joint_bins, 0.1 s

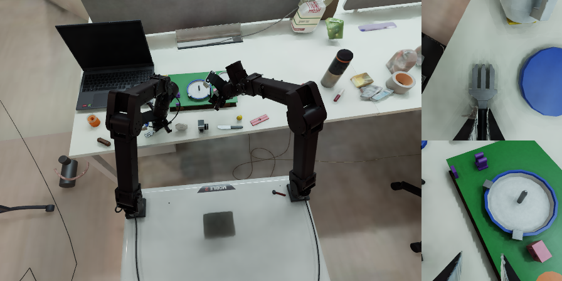R joints 25 112 79 -18 -23 -27, 422 -25 88, 33 61 -72, 87 -49 -2, 37. L joints -21 126 92 -75 -19 -144, 336 236 13, -18 38 -91, 87 49 3, 9. Camera -198 31 886, 46 -3 -89, -10 -100 -2

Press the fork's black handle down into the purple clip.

126 122 116 132 121 120 120 128 128 128 128 128 128 0
